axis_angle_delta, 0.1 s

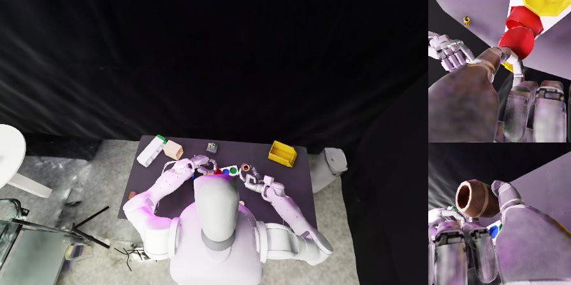R 431 -159 149, 92 34 19, 32 -94 12, 44, tips -48 -70 200, -47 -128 201, -25 -78 97, -4 -80 91, 14 -85 82. L 444 32 83, -18 -68 -71, 97 -26 0, 12, tips -39 91 189, -40 113 191, -22 83 95, -3 85 90, 15 90 78. Camera -93 -1 1357, 50 3 -87, 4 -100 -1

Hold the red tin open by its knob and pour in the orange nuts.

right position: 0.0 0.0 0.0; rotation: -0.54 0.13 -0.83 0.1; gripper: 3.0; index: 0.0 0.0 0.0; little: 0.0 0.0 0.0
left position: 0.1 0.5 -0.1; rotation: -0.95 0.32 0.01 2.6; gripper: 0.6
